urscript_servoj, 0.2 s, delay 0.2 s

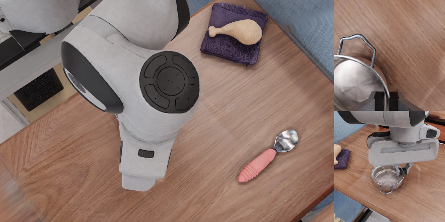R joints 0 16 -5 -161 -15 167 12, 315 -27 29, -19 -7 -98, 67 -74 -8, 5. Camera 515 -141 780, -25 22 -94, 65 76 0
servoj([-0.0009, 0.2877, -0.0950, -2.8070, -0.2659, 2.9079, 0.2156])
rq_move(238)

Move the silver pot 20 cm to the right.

servoj([-0.0136, 0.2139, -0.0801, -2.8264, -0.2496, 2.8537, 0.1981])
rq_move(255)
